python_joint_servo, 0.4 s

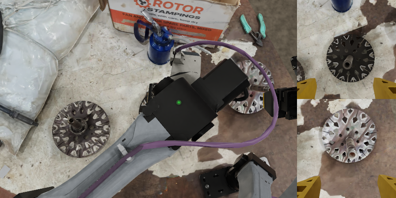R joints -56 57 61 -77 -25 -45, 158 -339 199, 50 2 -87, -10 -99 -8, 61. L joints -66 102 108 -80 -22 -42, 209 -87 237, 44 -7 -89, -33 -94 -9, 59. Camera 57 10 801, 28 -7 -96, -26 -97 0
right.servo_j([-0.973, 0.993, 1.065, -1.350, -0.434, -0.786])
right.gripper.move(0.061)
left.servo_j([-1.153, 1.784, 1.885, -1.401, -0.385, -0.740])
left.gripper.move(0.059)

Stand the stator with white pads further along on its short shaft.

right.servo_j([-1.005, 0.974, 0.959, -1.254, -0.487, -0.837])
right.gripper.move(0.060)
left.servo_j([-1.154, 1.777, 1.892, -1.409, -0.390, -0.749])
left.gripper.move(0.060)
